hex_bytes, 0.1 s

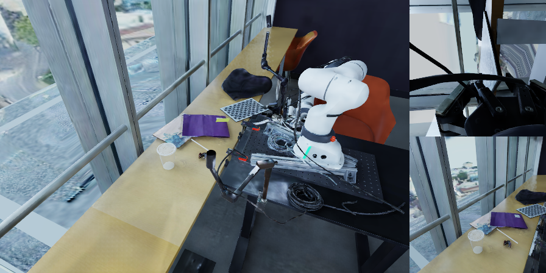R 421 932 1478, -94 7 33, 6 100 -5, 50. Camera 935, 0 62 78, 100 0 0

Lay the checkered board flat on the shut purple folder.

8008008008008008006F4
